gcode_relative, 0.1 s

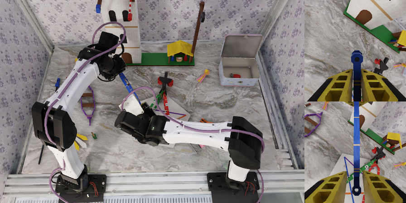R 250 61 177, 82 15 -56, 41 -83 37, 24. L 425 151 197, 47 -15 -87, 41 -84 36, 10. Camera -152 2 953, 49 1 -87, -1 -100 -2

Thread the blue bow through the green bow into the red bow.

T1 G91 G1 X-3.1 Y0.0 Z2.2 A0.0 B0.0 C0.0 S23.8
T2 G91 G1 X0.0 Y0.0 Z0.0 A0.0 B0.0 C0.0 S0.0
